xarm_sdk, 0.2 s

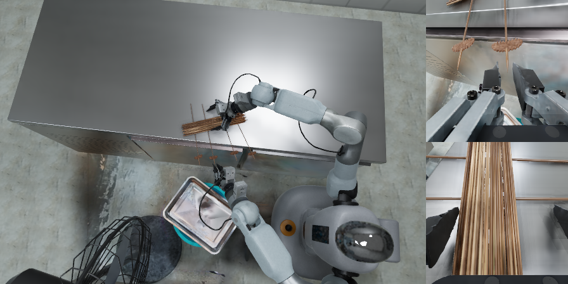R 633 -442 806, 73 25 -64, 33 -94 0, 92. L 579 -238 812, 46 -66 -59, -89 -31 -34, 14. Camera 560 -28 2072, 3 -24 -97, -99 -12 0
right.set_servo_cartesian([632.8, -442.4, 805.8, 179.9, -50.6, 19.4])
right.set_gripper_position(850)
left.set_servo_cartesian([579.1, -237.8, 811.8, -149.9, -46.8, -93.8])
left.set_gripper_position(133)

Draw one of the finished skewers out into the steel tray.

right.set_servo_cartesian([633.1, -444.4, 804.0, 179.7, -50.7, 19.5])
left.set_servo_cartesian([583.7, -246.2, 803.2, -150.4, -47.1, -93.6])
left.set_gripper_position(104)
